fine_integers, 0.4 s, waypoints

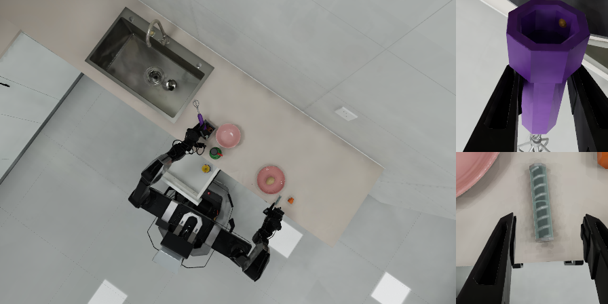R 358 -394 59, 76 -12 -64, -15 -99 0, 36. L 567 230 86, 84 5 -53, -34 82 -46, 25. Camera 422 -28 1478, 5 3 -100, 49 -87 0
35830,-39384,5941,27762,-2090,13022,3635,56657,22984,8593,-6758,20393,-3063,2493

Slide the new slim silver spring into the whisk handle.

35835,-39377,5946,27770,-2103,12997,3548,57763,24181,10410,-6778,20358,-3057,0
